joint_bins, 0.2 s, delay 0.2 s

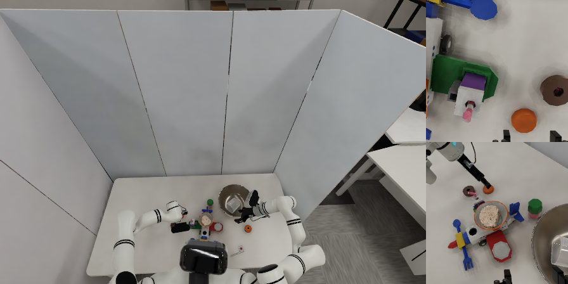R joints 23 83 -87 -82 -97 -87 -226, 355 -211 183, 17 55 -82, 87 -47 -14, 59. L joints -62 -97 147 70 129 63 -76, 428 131 60, 34 3 -94, -11 99 0, 56. Camera -84 -34 1295, 66 -4 -75, -4 -100 1

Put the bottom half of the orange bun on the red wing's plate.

128 127 128 129 129 128 128 255 128 128 128 129 128 128 128 242
